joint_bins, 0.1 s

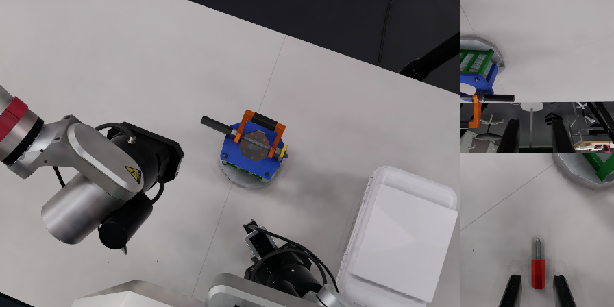R joints -13 -37 61 -107 1 46 -70, 154 -60 28, 28 36 -89, 79 -62 0, 31. L joints -86 67 -112 -139 15 71 151, 273 186 198, 46 -3 -89, 3 100 -2, 30. Camera 165 19 1067, 15 5 -99, 33 -94 0

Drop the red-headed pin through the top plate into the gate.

128 129 128 130 128 127 128 88 128 128 128 128 128 128 128 88
